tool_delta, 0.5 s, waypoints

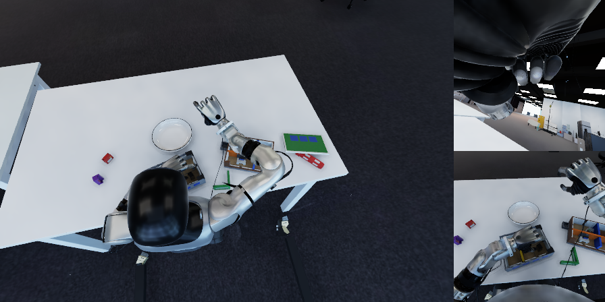R -100 600 530, -47 55 70, 46 82 -33, 28, tips -12 -76 134, -12 -117 132, 0 -81 80, 14 -82 76, 29 -85 72. L -153 780 351, 53 84 13, 61 -48 63, 38, tips -8 67 135, -11 118 133, 0 80 79, 14 84 74, 31 84 74. Camera 831, 0 87 50, 100 0 0

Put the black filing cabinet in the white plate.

R500500500500500500503t500499500i500501500m500500500 L504489520500499500498t500500500i500500500
